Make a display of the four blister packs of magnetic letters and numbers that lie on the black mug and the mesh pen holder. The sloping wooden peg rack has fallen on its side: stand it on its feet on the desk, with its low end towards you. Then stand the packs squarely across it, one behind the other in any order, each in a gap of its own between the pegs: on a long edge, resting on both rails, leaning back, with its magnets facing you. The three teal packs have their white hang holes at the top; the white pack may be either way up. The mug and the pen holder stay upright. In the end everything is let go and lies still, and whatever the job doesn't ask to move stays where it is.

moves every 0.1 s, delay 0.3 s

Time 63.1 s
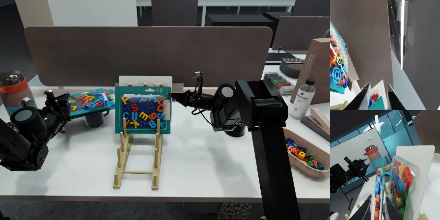C534 R508598423402483513505544590016 L424595409506486599510402486025

L486514492494488494500
L491510495496493496500
L493509496497494497500
L495509496497494497500
L494509496497494497500
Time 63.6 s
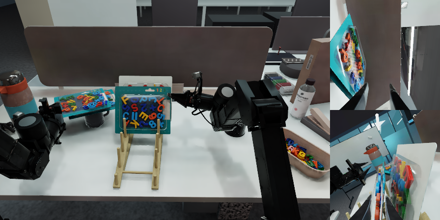C534 R508598422402484512504544590016 L417601405486495599505400495027

L494509497497495497500
L495509497498495498500
L495508496498495498500
L495507496498496497500
L497505498498498498500
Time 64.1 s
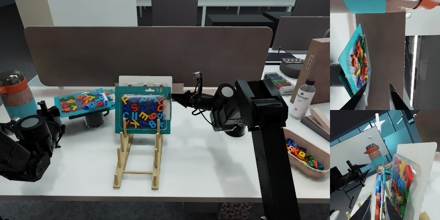C534 R508598422402484512504544590016 L415604403477499597502400499027

L499504500
L500504500
L500503500
L501503500
L501502501
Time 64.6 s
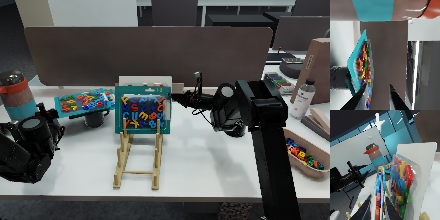C534 R508598422402484512504544590016 L414604402474500597501400501027

L501502501
L500502500
hold
hold
hold
R515501499500503500500 L499513504
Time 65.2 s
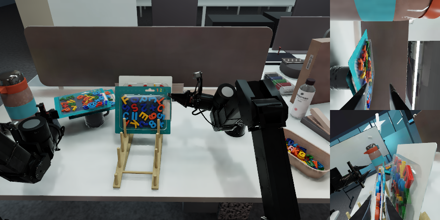C534 R508598422402484512504544590016 L414605402474501597500400501027

R530502498500506500500 L498525508
R530501498500506500500 L498521506
R515487493494503502500 L498515508504500500500
R500474485487500504500 L497518512504500500500
R496475488488500504500 L497514510
R493476491486500504500 L497500510503500500500
R488476491483499505500 L497493511
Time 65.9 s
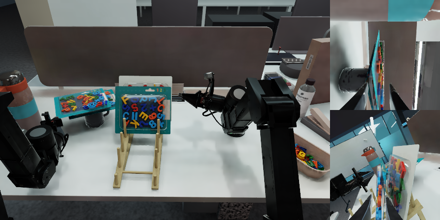C534 R517594418403484518508548587016 L413618406473503596500400503027

R486474490484498505500 L497495511
R486473490484498505506 L497500510
R486474490482498505506 L497501511
R486475490484498505500 L497502511
R485475489484498505500 L498502510
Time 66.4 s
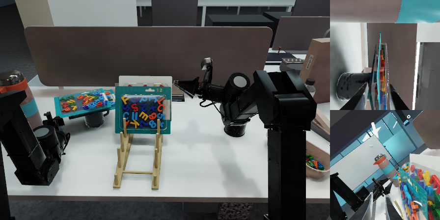C534 R512580413404481519503564577019 L411617411473500596500400500027

R485474489483498505500 L498501509
R486475490484498505500 L498500508
R487475489484498505500 L498501507
R486474489482498505500 L498501506
R486475489484498504500 L499500505
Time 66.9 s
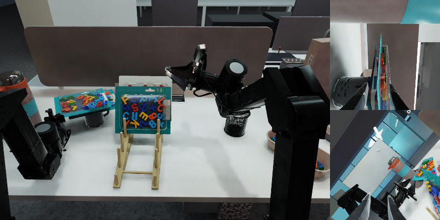C534 R505566406404479519494579561022 L410618416473500596500400500027

R492488496489499502500 L499500504
R497498502494500501500 L500501503
R499503504497501501500 L499501501500500500473
R500502504 L500500501500500500473
R500501503 L500499500500500500486
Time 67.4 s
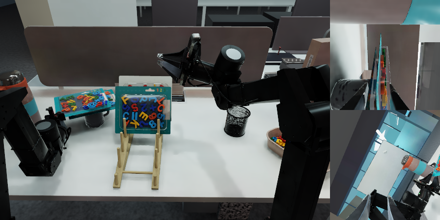C534 R501557401404478519489588546022 L410618418473500596500400500027

R499502503
R499502503
R499502502
L499488500
L500477500
